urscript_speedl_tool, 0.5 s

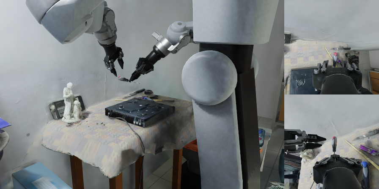R -52 225 1030, -70 71 4, 55 50 67, 3. L -106 184 1032, 17 79 60, 51 -59 63, 49. Camera 352, 0 27 96, 100 0 0

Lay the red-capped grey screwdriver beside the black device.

speedl(in_tool([0.000, 0.000, 0.000, 0.00, 0.00, 0.00]), a=5) # right
rq_move(255) # right
speedl(in_tool([0.000, -0.002, 0.001, 0.00, 0.00, 0.00]), a=5) # left
rq_move(135) # left
